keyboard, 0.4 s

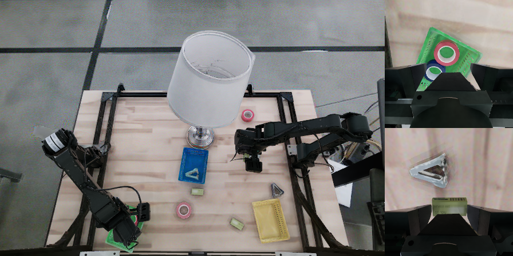R 229 989 329, -18 98 0, -8 -1 -100, 51. L -255 955 71, 0 100 -2, 99 1 15, 78. Camera 1052, -1 91 42, 100 1 0

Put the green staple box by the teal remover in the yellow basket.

R> d6 r5 s21 q1 x41
